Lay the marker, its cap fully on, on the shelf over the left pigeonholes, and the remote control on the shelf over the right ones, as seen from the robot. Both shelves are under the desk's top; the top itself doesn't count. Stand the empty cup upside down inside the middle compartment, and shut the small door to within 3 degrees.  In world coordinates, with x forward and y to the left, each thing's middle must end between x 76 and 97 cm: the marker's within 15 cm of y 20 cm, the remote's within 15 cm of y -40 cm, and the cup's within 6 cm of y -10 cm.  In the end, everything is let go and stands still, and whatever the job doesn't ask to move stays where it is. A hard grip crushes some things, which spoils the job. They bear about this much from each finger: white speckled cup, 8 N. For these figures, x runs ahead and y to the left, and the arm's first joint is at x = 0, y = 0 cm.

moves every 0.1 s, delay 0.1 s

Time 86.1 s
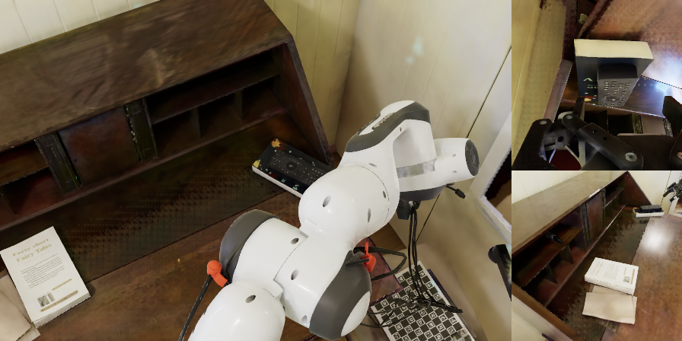C556 R544781434438569536449500414084e512685330

hold
hold
R501502501
R501501501
hold
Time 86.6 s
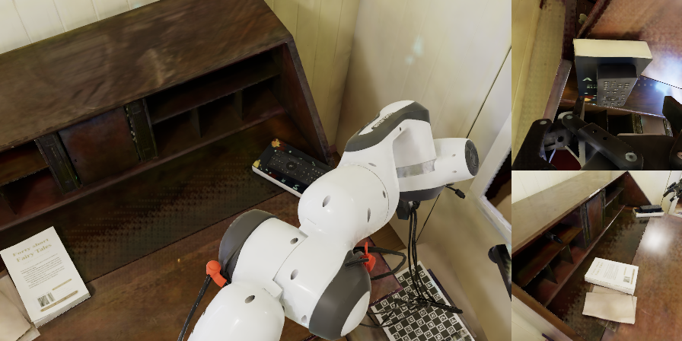C556 R544781433438569536449500414084e511684329

hold
hold
R490511506
R483518510
R481520511
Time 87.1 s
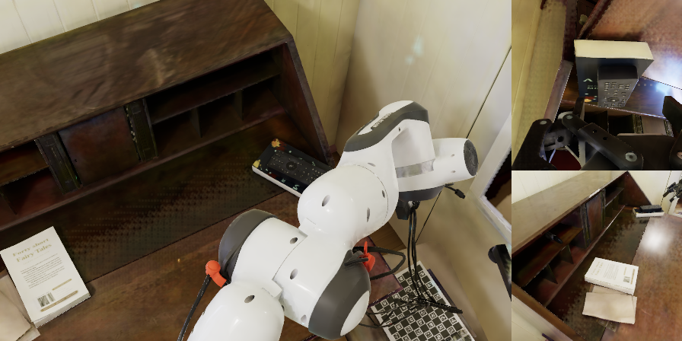C556 R544782434438570536449500414084e511684330

R480521513
R483520513
R486518512
R490514511
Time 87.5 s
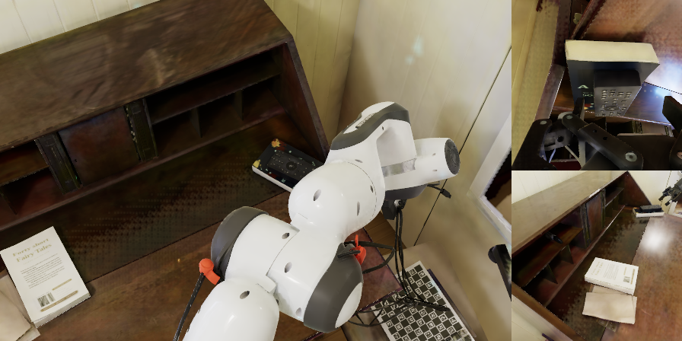C556 R538787436439571535450499413084e509685332

R492511511502501502500
R493509511503501502500
R493508512503501503500
R493509512503501503500
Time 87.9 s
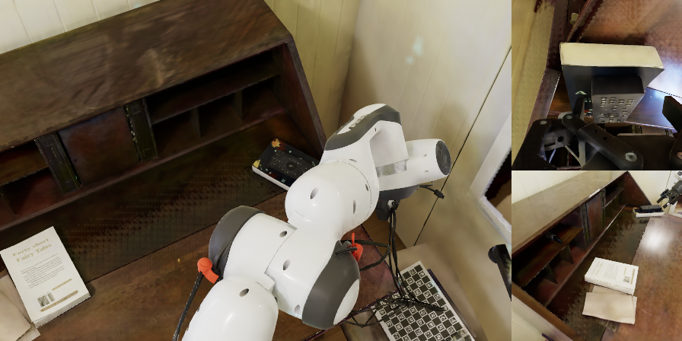C556 R535790437439572534450499413084e508686333

R493509512503501503500
R494509512503501503500
R495508512503502502500
R497505512503502502500
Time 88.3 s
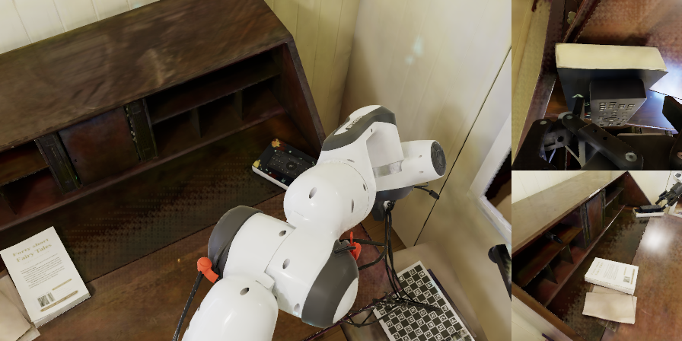C556 R533793437439572533451499413084e508687334

R498503511503502503500
R498502510503502503500
R499501509503502503500
R499501509503502503500
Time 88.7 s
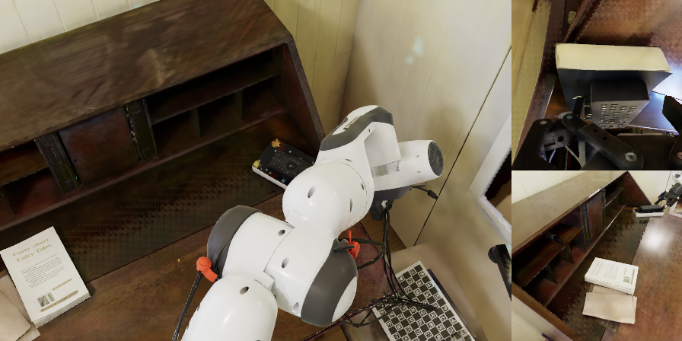C556 R533793438439572534451499413084e508687334

R499502509503501503500
R500502508502501502500
R501502506
R502500505
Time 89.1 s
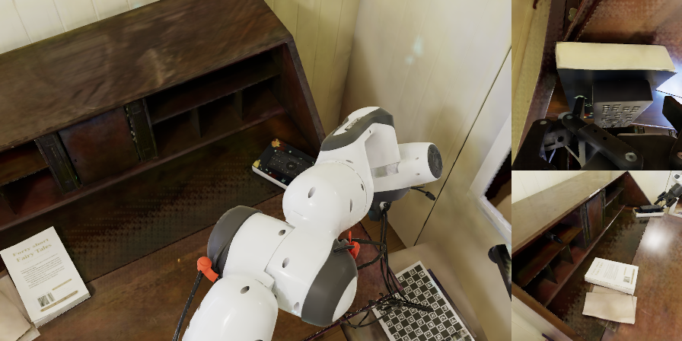C556 R532794439438570535450499414084e508688334

R503499504
R502498502
R502498500
hold
